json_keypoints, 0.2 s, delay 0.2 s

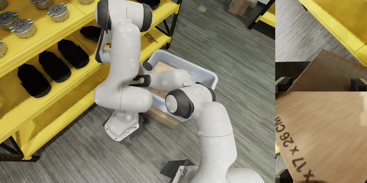R 209 453 357, -25 39 -89, 89 -27 -37, 76. L 179 584 371, -39 -10 -92, 61 72 -34, 76. Camera -146 26 1377, 31 29 -91, 68 -73 0
{"right": {"points": [239.0, 406.2, 463.5, 166.2, 466.0, 375.1, 251.4, 439.8, 339.4]}, "left": {"points": [225.8, 596.3, 480.7, 208.3, 618.5, 354.6, 149.9, 549.7, 387.0]}}

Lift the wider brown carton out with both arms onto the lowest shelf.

{"right": {"points": [232.7, 416.9, 456.1, 158.6, 471.6, 365.5, 250.3, 465.6, 337.7]}, "left": {"points": [184.5, 575.5, 468.4, 178.3, 599.9, 341.8, 130.6, 520.7, 364.7]}}
